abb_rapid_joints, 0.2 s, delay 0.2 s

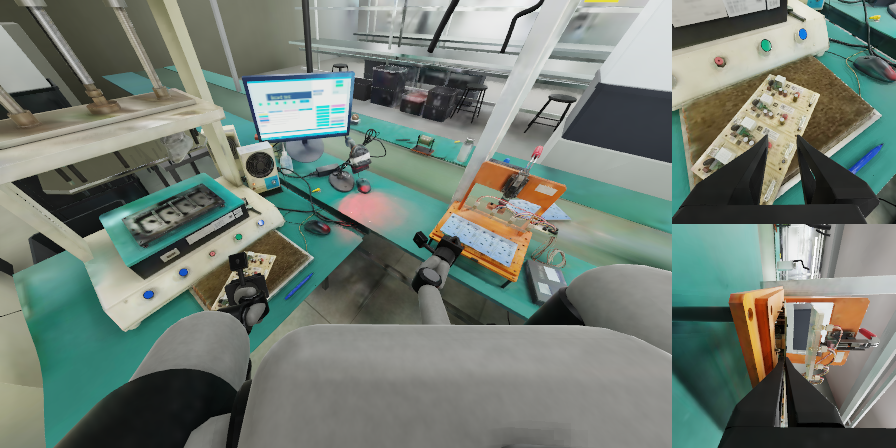R joints 19 -6 8 -94 -89 30 14, 533 -346 81, 74 -67 -5, 2 -5 100, 2. L joints 45 17 19 -139 22 42 12, 394 325 46, 74 26 -62, 33 -94 -1, 35. Torso joints 667. Base. Camera 63 59 640, 70 1 -72, 1 -100 0
T_ROB_R: MoveAbsJ [18.8,-6.1,7.7,-94.0,-88.7,30.3,13.8], vmax, fine, tool0;
T_ROB_R: g_MoveTo 1.8;
T_ROB_L: MoveAbsJ [44.5,17.4,18.5,-139.4,22.5,41.6,11.8], vmax, fine, tool0;
T_ROB_L: g_MoveTo 35.0;
Set_torso [667.0];
Set_base [0.0,0.0,0.0];

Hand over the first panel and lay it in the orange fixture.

T_ROB_R: MoveAbsJ [18.8,-6.5,8.2,-93.4,-89.5,29.6,14.7], vmax, fine, tool0;
T_ROB_R: g_MoveTo 0.0;
T_ROB_L: g_MoveTo 36.2;
Set_base [-0.1,0.2,0.0];
